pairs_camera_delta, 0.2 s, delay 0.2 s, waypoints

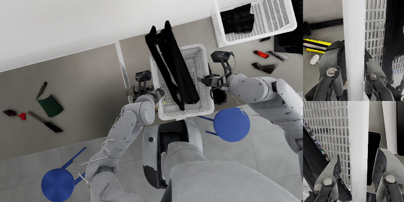R 255 -112 589, -35 -32 88, 94 -12 33, 46. L 39 -60 613, 34 -42 84, 89 -14 -43, 9. Camera 768, -4 -1 -100

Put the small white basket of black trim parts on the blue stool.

R: position x=-4 y=-1 z=+6 rotation rx=+0.1 ry=+0.0 rz=-0.2 grip=-1 | L: position x=-1 y=+0 z=+0 rotation rx=+0.0 ry=+0.0 rz=+0.1 grip=-9
